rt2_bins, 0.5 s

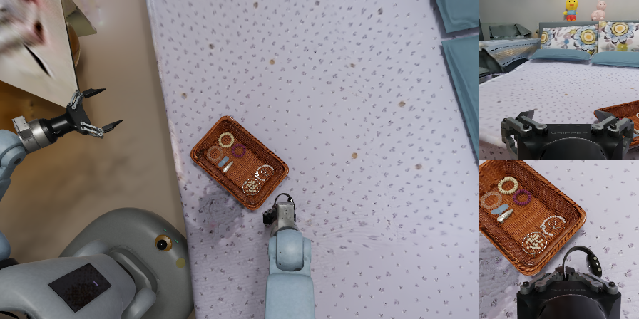R 528 -210 98, 24 24 -94, 70 -71 0, 4. L 419 325 248, 92 -27 -29, -29 -96 0, 104. Camera 453 -126 1166, 10 9 -99, 68 -73 0

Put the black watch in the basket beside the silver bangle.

0 135 162 127 128 128 84 255 128 128 128 128 128 128 0
